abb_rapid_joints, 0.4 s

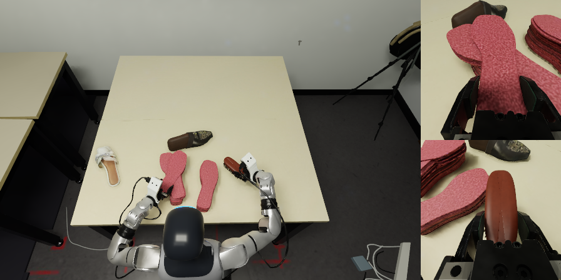R joints -48 -60 7 14 33 43 55, 375 -202 132, 59 57 -57, 69 -73 -1, 43. L joints -20 54 -3 -30 -55 46 3, 331 126 84, 79 -43 -43, -49 -87 -3, 56. Camera -108 -47 1121, 55 -3 -84, -3 -100 2
T_ROB_R: MoveAbsJ [-47.6,-59.9,7.3,14.4,33.5,42.6,54.6], vmax, fine, tool0;
T_ROB_R: g_MoveTo 42.7;
T_ROB_L: MoveAbsJ [-20.2,53.9,-2.8,-29.9,-55.1,46.4,2.8], vmax, fine, tool0;
T_ROB_L: g_MoveTo 56.2;

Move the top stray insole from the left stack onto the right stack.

T_ROB_R: g_MoveTo 24.6;
T_ROB_L: MoveAbsJ [-24.7,52.5,-0.9,-33.9,-62.6,55.0,10.6], vmax, fine, tool0;
T_ROB_L: g_MoveTo 43.2;
